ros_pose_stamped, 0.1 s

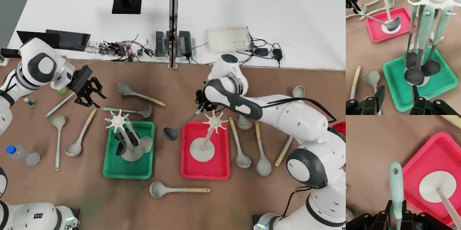R 556 -162 206, -18 19 -97, -74 -67 0, 19. L 499 317 351, -22 -55 -80, -92 39 -1, 48. Camera 25 -16 1267, 42 0 -91, 4 -100 2
right_pose: {position: {x: 0.5565, y: -0.1625, z: 0.2063}, orientation: {x: -0.907, y: 0.401, z: 0.120, w: 0.054}}
right_gripper: {position: 0.0187}
left_pose: {position: {x: 0.4993, y: 0.3172, z: 0.3505}, orientation: {x: 0.524, y: -0.792, z: 0.178, w: 0.258}}
left_gripper: {position: 0.0482}

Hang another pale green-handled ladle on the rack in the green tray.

right_pose: {position: {x: 0.5060, y: -0.1177, z: 0.2549}, orientation: {x: -0.966, y: 0.257, z: 0.040, w: 0.007}}
right_gripper: {position: 0.0000}
left_pose: {position: {x: 0.5051, y: 0.3503, z: 0.3286}, orientation: {x: 0.673, y: -0.700, z: 0.167, w: 0.172}}
left_gripper: {position: 0.0474}
